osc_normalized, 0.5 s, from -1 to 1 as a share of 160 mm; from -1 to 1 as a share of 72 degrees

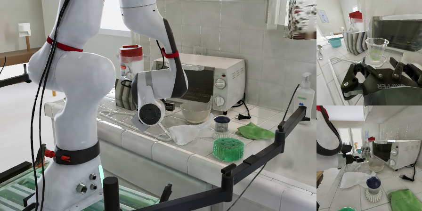R 526 72 63, 85 46 -24, 48 -88 0, 90. Camera -646 -658 529, 81 50 -32, 52 -85 -1

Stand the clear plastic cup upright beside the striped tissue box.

[0.240, 0.130, -0.018, 0.000, 0.000, 0.000, -0.98]
